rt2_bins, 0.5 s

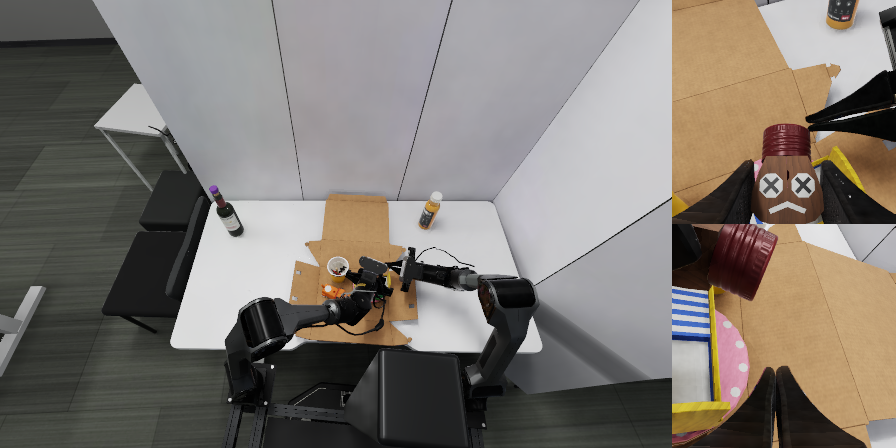R 356 -108 96, 40 79 -46, 88 -19 44, 0. L 306 -52 145, 72 -30 -62, -40 -92 -2, 35. Camera -83 47 1022, 55 3 -84, 3 -100 -1

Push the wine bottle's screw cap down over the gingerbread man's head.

0 128 127 125 128 128 128 254 128 128 128 128 128 128 171
